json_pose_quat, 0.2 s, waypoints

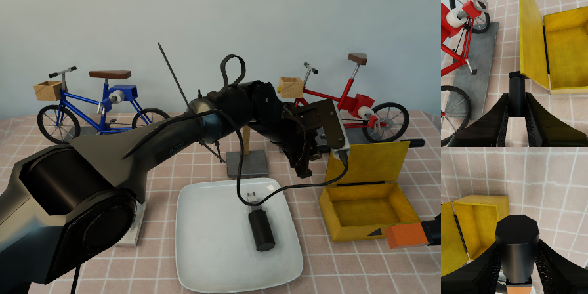R 224 -331 136, 27 12 -95, -96 -6 -28, 36. L 400 -159 129, 27 -63 -72, -95 -7 -29, 16. Camera 15 16 541, 70 1 -72, 0 -100 -2
{"right": {"position": [0.224, -0.331, 0.136], "rotation": [0.139, -0.725, 0.672, -0.058], "gripper": 0.036}, "left": {"position": [0.400, -0.159, 0.129], "rotation": [0.132, 0.642, -0.671, 0.346], "gripper": 0.016}}

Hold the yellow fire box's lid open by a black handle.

{"right": {"position": [0.227, -0.330, 0.136], "gripper": 0.000}, "left": {"position": [0.400, -0.157, 0.128], "rotation": [0.129, 0.644, -0.671, 0.344], "gripper": 0.000}}
